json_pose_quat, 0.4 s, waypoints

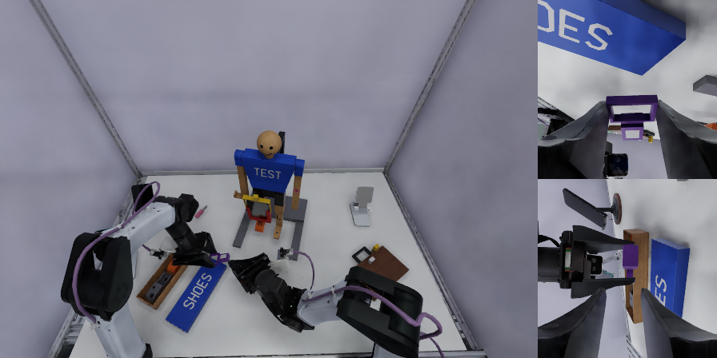R 260 80 104, 80 53 -28, -17 -24 -96, 34. L 299 166 75, -17 -25 -95, 99 -3 -17, 41. Camera -79 -18 836, 69 -1 -72, -2 -100 0
{"right": {"position": [0.260, 0.080, 0.104], "rotation": [0.514, -0.723, 0.340, -0.312], "gripper": 0.034}, "left": {"position": [0.299, 0.166, 0.075], "rotation": [0.029, 0.702, 0.696, -0.148], "gripper": 0.041}}

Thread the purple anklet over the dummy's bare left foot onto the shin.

{"right": {"position": [0.259, 0.080, 0.100], "rotation": [0.507, -0.729, 0.337, -0.313]}, "left": {"gripper": 0.000}}
